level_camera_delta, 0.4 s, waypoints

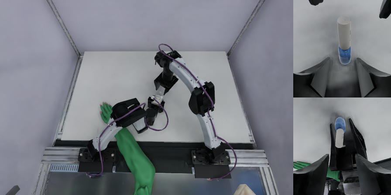R 71 826 522, -3 100 2, 77 3 -64, 52. L 58 929 516, 35 5 94, 94 2 -35, 51. Camera 945, -2 87 50, 100 2 0

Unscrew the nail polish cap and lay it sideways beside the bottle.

R500502502500500500499 L503494501501501498501
